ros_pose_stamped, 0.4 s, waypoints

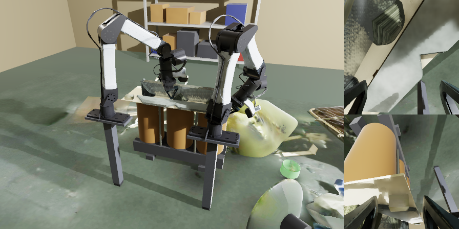R 223 -288 444, 8 47 -88, -97 24 4, 58. L 239 28 496, 24 -2 -97, -79 -58 -18, 93. Camera -820 -340 986, 83 28 -49, 32 -95 0
right_pose: {position: {x: 0.2226, y: -0.2878, z: 0.4445}, orientation: {x: -0.594, y: 0.767, z: 0.165, w: 0.179}}
right_gripper: {position: 0.0583}
left_pose: {position: {x: 0.2387, y: 0.0285, z: 0.4965}, orientation: {x: -0.882, y: 0.456, z: -0.110, w: 0.048}}
left_gripper: {position: 0.0933}

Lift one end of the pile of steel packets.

right_pose: {position: {x: 0.2271, y: -0.2909, z: 0.4497}, orientation: {x: -0.596, y: 0.766, z: 0.155, w: 0.185}}
right_gripper: {position: 0.0592}
left_pose: {position: {x: 0.2467, y: -0.0750, z: 0.4859}, orientation: {x: -0.745, y: 0.663, z: -0.056, w: 0.059}}
left_gripper: {position: 0.0982}
